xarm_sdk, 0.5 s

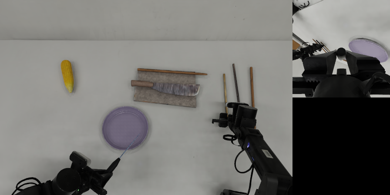R 351 -360 19, 62 -6 -79, 10 100 -1, 32. L 95 127 147, 38 -65 -65, 45 75 -48, 20. Camera -3 -10 892, 46 1 -89, 1 -100 -1
right.set_servo_cartesian([350.6, -360.3, 18.6, -179.6, 38.2, 174.8])
right.set_gripper_position(312)
left.set_servo_cartesian([95.3, 126.6, 146.7, -143.7, 35.7, 172.2])
left.set_gripper_position(192)

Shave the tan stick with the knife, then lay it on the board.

right.set_servo_cartesian([351.0, -361.0, 12.8, -179.5, 38.4, 174.8])
right.set_gripper_position(0)
left.set_servo_cartesian([95.3, 126.6, 146.7, -143.6, 35.7, 172.2])
left.set_gripper_position(0)
